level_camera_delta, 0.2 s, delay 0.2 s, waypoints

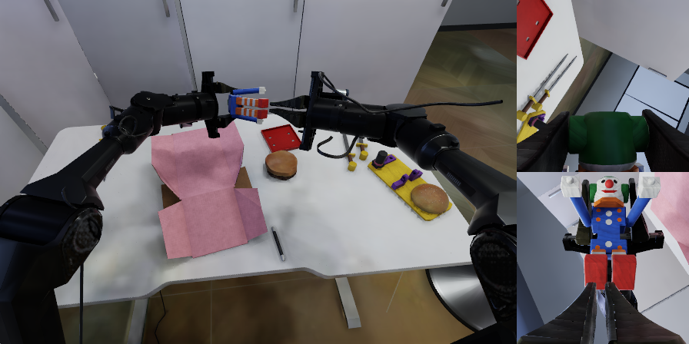R 38 317 445, -88 16 44, -9 87 -49, 6. L -57 378 548, 71 32 63, -4 -87 49, 49. Camera 607, 0 76 65, 100 0 0

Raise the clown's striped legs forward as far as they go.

R464490480500499497499 L500500501500501500457
